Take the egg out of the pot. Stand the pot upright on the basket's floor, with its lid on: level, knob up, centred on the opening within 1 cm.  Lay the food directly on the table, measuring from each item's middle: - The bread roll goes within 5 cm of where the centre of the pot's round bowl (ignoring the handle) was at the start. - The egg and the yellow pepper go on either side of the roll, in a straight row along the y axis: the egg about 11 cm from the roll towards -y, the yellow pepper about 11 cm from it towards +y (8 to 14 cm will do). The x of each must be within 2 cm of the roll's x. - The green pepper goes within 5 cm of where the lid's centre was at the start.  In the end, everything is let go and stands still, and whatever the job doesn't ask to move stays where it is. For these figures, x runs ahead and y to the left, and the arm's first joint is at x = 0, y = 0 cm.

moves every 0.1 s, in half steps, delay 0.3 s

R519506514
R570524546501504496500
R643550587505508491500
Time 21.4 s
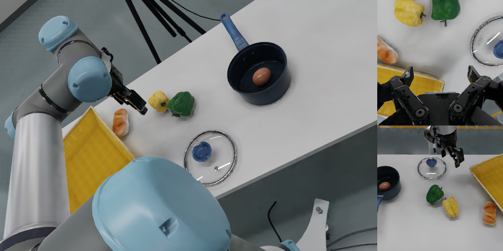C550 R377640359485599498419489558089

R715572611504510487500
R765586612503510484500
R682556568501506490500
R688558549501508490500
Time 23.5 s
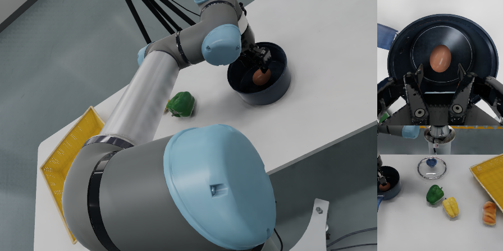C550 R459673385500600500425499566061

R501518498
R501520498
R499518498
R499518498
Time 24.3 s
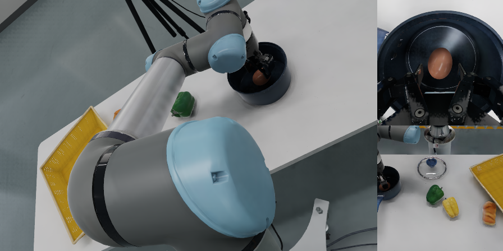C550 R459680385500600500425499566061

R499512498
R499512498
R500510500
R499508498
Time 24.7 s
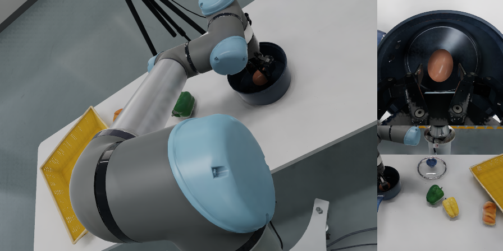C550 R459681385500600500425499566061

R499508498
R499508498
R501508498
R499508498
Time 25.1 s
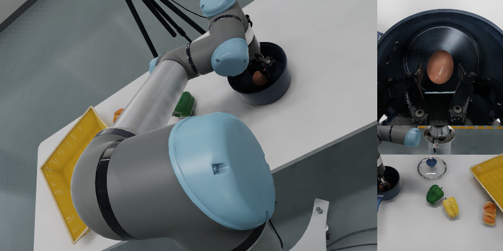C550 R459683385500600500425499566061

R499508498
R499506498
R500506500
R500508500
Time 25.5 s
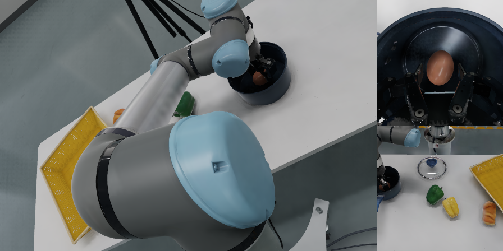C550 R459684385500600500425499566061

R500508500
R499506498
R499504498
R499504498
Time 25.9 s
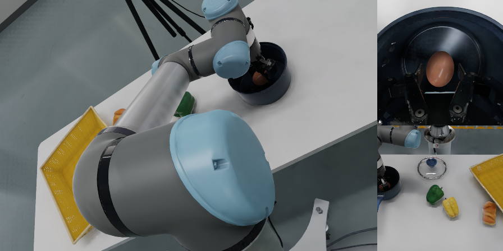C550 R459685385500600500425499566061

hold
hold
R500500500498500499460
R500500500498500499460
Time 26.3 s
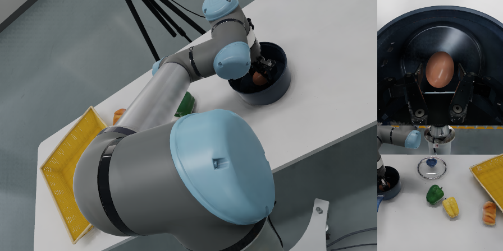C550 R459685385500600500425500566061

R500500500500500500460
R498500499500500500460
R501478498500502500460
R501454498500504500460
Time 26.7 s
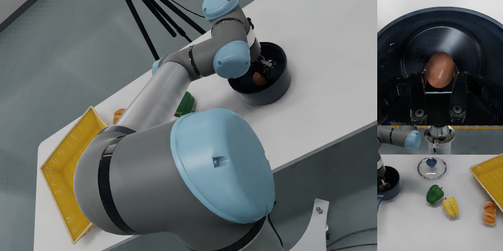C550 R459685385500600500425500566044

R518416497502512501490
R535396494502520501490
R558388486502524501490
R567394485500524500490
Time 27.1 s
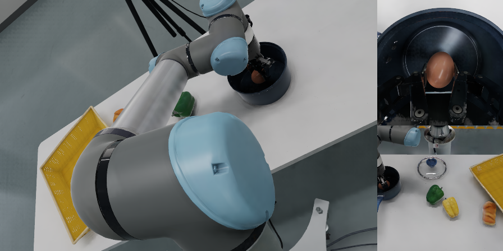C550 R459679385500600500426500568044

R547434489500516500490
R520470496500508500490
hold
hold
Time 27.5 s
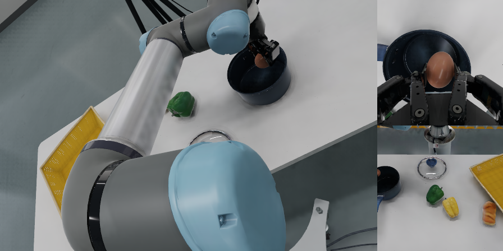C550 R470661382500600500437500578044

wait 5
R546498493500514500490
R628494476500542500490
R663492466500552500490
R606496474500534500490
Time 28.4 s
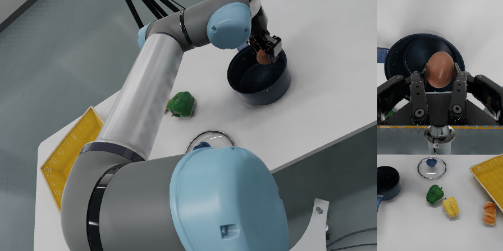C550 R471660382500600500438500579044

R532500491500510500490
hold
hold
hold
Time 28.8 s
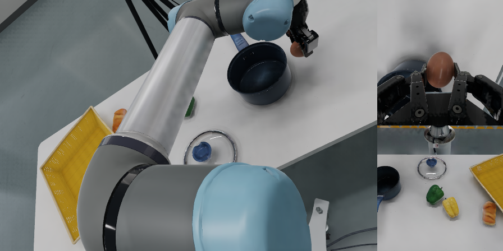C550 R492659377500600501458500591044

R499532504
R500602506
R499664502
R499654496
R500582494
R499524498
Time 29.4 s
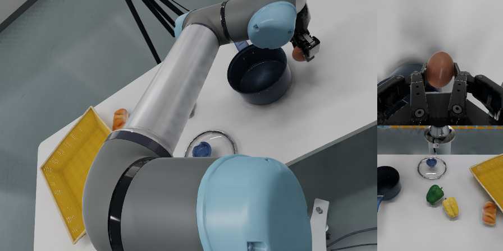C550 R492678378500600501458499591044

hold
hold
hold
R501504498
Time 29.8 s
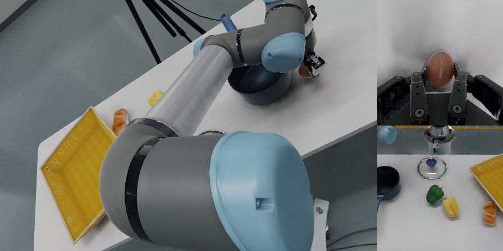C550 R492684378500600501458499591044

R501506498
R501508498
R500508500
R500506500
R500506500
R500506500
R500508500
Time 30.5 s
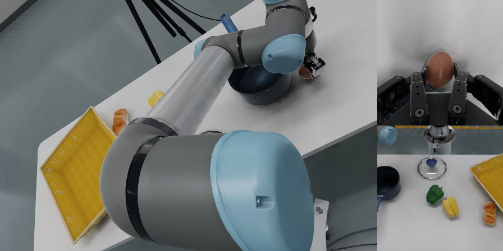C550 R492685378500600501458499591044

R500508500
R500506500
R500504500
R500500500
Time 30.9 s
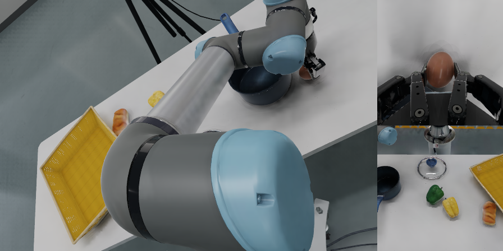C550 R492686378500600501458499591044

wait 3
R500500500500500500522
R500500500500500500522
R500500500500500500522
R500498500500500500517
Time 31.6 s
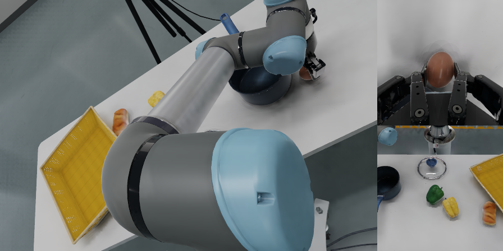C550 R492686378500600501458500591044

R500478500
R500458500
R499418502
R498394499502498501500
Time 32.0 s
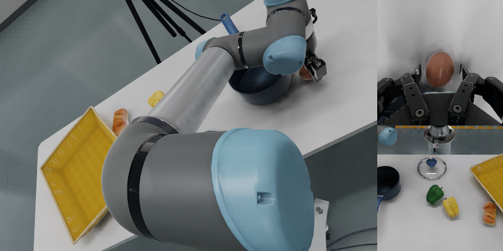C550 R492686377500600500458500591066

R478384489506492502500
R457392476509488505500
R464436481507490504500
R484472491
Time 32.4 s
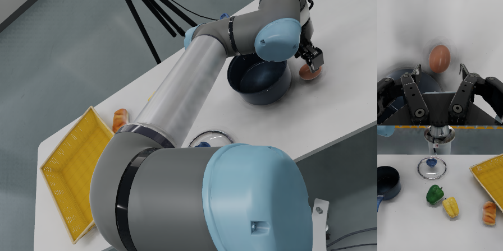C550 R489667376499600502456498590066

hold
hold
hold
R481502492504494501500
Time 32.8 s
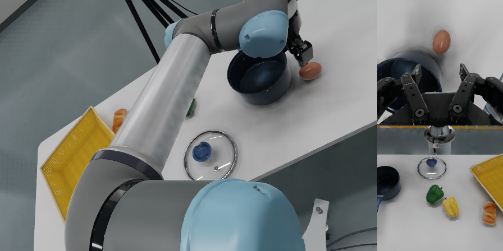C550 R486661375498600504453495588066

R444508472512478508500
R408514451519464512500
R415512451519466512500
R454504473510482507500
R487500494503494503500
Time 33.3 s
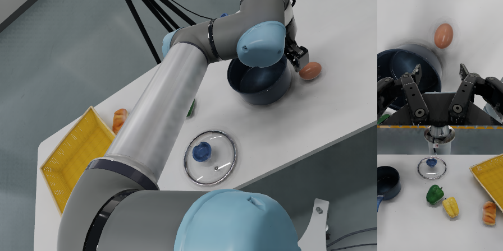C550 R476663369492599511441486580066

hold
hold
hold
R498526506
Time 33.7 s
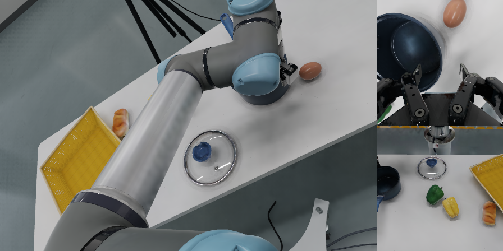C550 R472664367489598513438483576066

R493574510
R490594512
R493562504
R498518501
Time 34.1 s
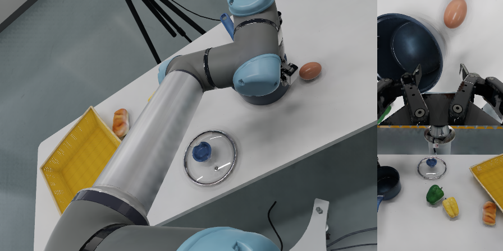C550 R472668368489598513438483576066

hold
hold
hold
R500498500501502498460
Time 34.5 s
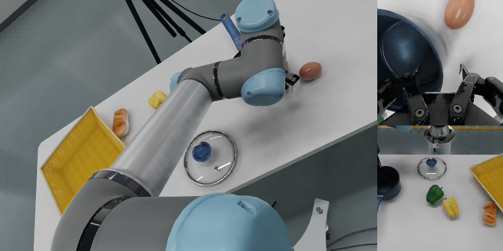C550 R471676368489598513438483576066

R500498500501502498460
R500498500500500500460
R500498500500500500460
R500498500500500500467
R500500500500500500474
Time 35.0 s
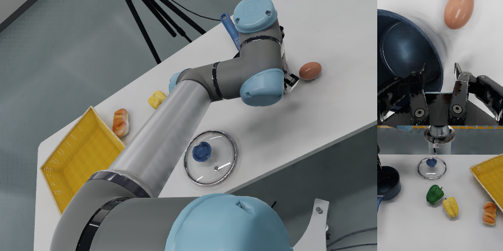C550 R471676368490599513438483577033

R500500500500500500489
R500498500500500500491
R500498500500500500491
R500498500500500500491
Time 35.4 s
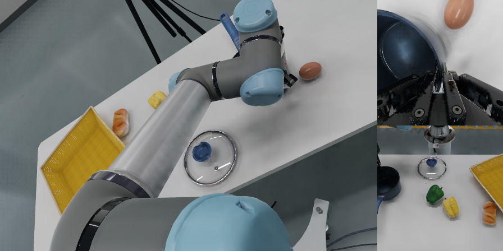C550 R471676369489599513438483576009

R500478500499496502491
R500456500499494502491
R482418499501478502491
R464396495502468501491
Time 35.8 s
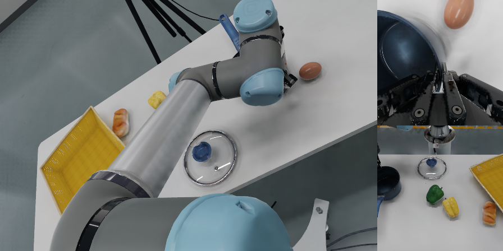C550 R471675368489599513438483576009

R440388492502458501491
R430394489502458501491
R450434493502474501491
R478468497502490501491
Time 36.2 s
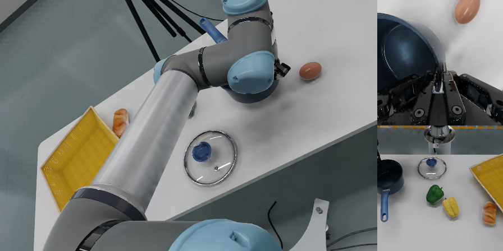C550 R465659367487599510426483565009

hold
hold
hold
R488498505500498500491
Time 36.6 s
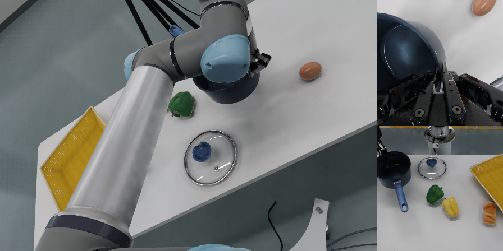C550 R459651366485598509419483556009

R454498515500492500491
R403494531500484500491
R348494539500476500491
R300492539500470500491
R261490530500464500491
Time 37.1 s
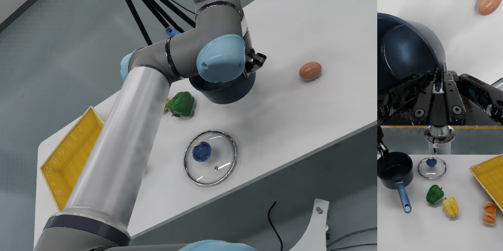C550 R448650369485598508415482550009

R231488512500460500491
R211488487501456498491
R202490457501456498491
R204488429500456500491
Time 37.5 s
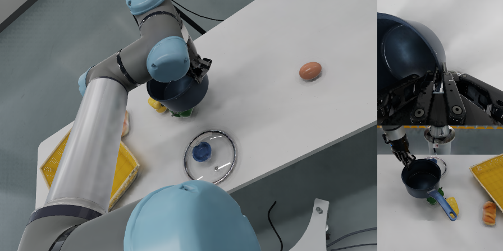C550 R404649374483598505406482530009

R219488406498458499491
R245490389498462499491
R280492385500466500491
R323494389500472500491
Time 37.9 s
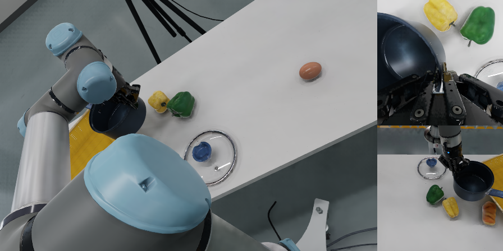C550 R357646363482598501402482506009

R367494409500478500491
R420496440500486500491
R466500475500494500491
R491500495
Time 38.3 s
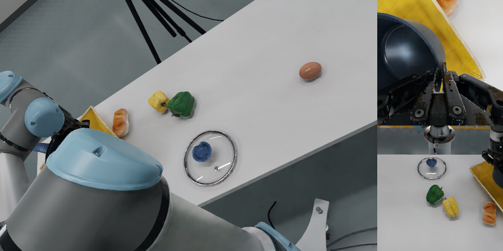C550 R320645341483598497402483486009

hold
hold
hold
R497532503
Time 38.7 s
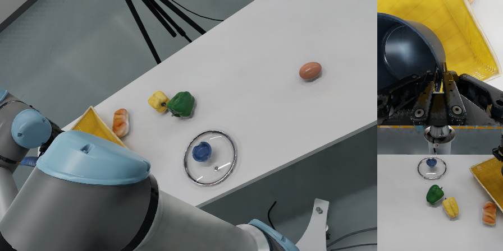C550 R318645339483598496403483485009

R494602505
R499664502
R505654497
R507582498
R502522499
hold
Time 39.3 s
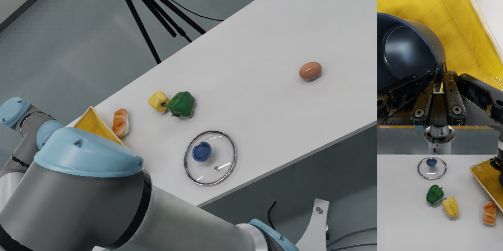C550 R317667340483598496403483485009

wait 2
R500502500
R500504500
R500506500
R500508500
R500508500
R500508500
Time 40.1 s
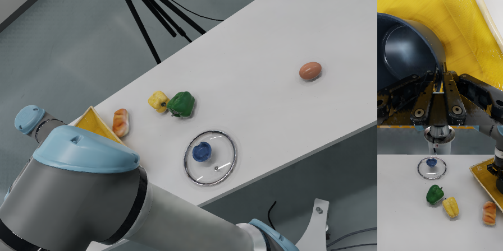C550 R317670340483598497403483485009

R500508500
R500510500
R502510501
R500500500
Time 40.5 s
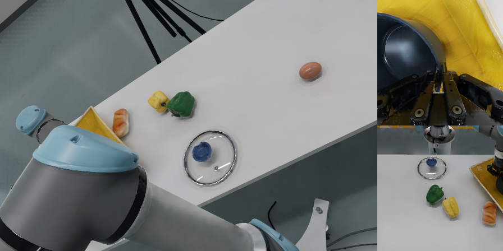C550 R317671340483598497403482485009

R500500500
hold
hold
hold
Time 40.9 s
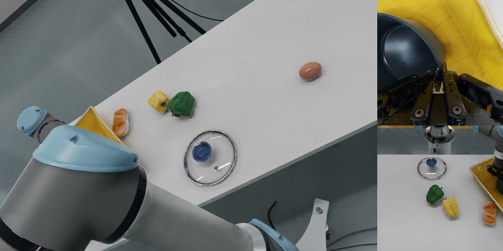C550 R317671340483598497403483485009

R500502500500500500540
R500502500500500500540
R500500500500500500540
R500500500500500500540
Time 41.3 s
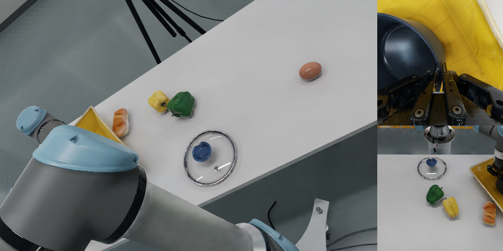C550 R317671340483598497403483485009

R506480502500502500540
R510458503499502502540
R513424527495510503530
R513406548490516505517
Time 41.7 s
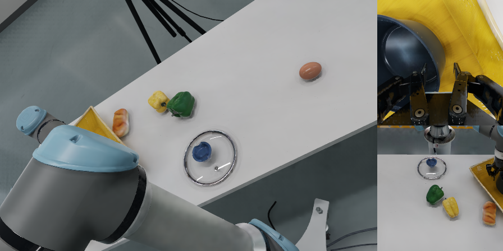C550 R317671340483598497403482485058

R508432542493514504500
R505474516496506501500
hold
hold
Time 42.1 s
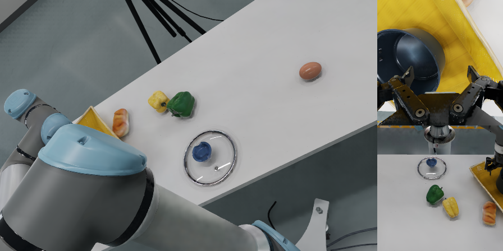C550 R319656346480598494402479493088

hold
hold
R498506520498504501500
R493520571493514502500
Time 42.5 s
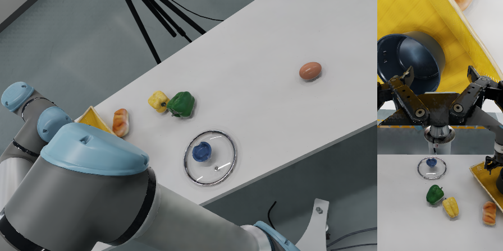C550 R319656346480598494402480493088

R493544638486526506500
R506568688481534507500
R524584704481536509500
R535584680483532507500
R534562623488522507500
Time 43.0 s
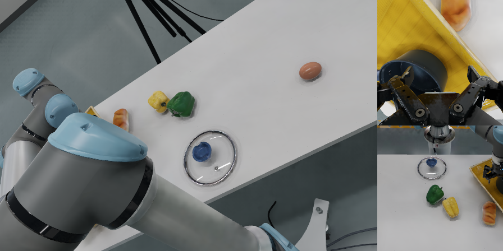C550 R319665371475596489403477511088

R519530556493510502500
R506508514
hold
hold
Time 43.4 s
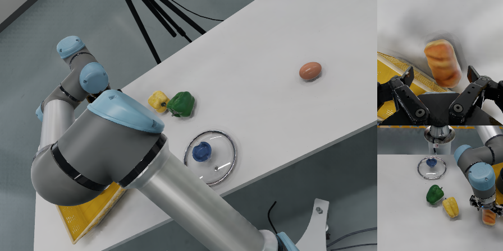C550 R324674392471595485406475525088

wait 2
R496510499
R494518498
R493524496
R495522496
R495520496
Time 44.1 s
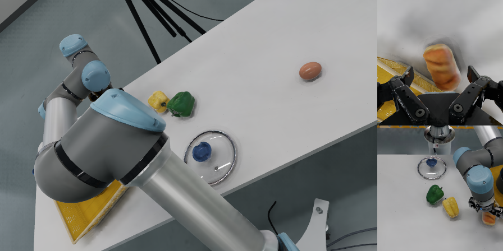C550 R323676392471595485406475525088

R495518496
R495518494
R495516496
R497514497
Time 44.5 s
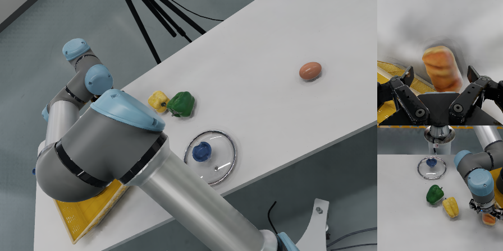C550 R322679391471595485406475525088

R497514497
R499512498
R497512497
R499510498
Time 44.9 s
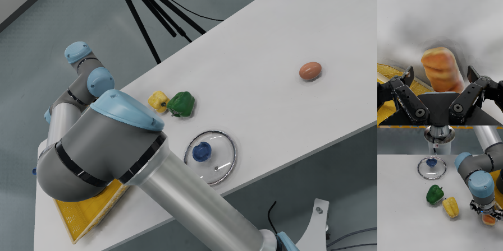C550 R322681391471595485406475525088

R499510498
R499508498
R498508499
R499508498
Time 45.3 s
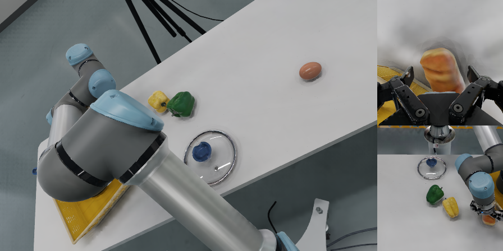C550 R321683390471595485406475525088

R499508498
R499506498
R498506499
R498506499
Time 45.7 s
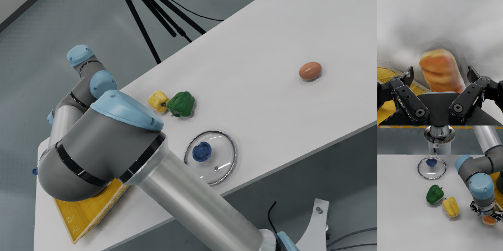C550 R321684390471595485406475525088

R499506498
R499506498
R499506498
R498506499
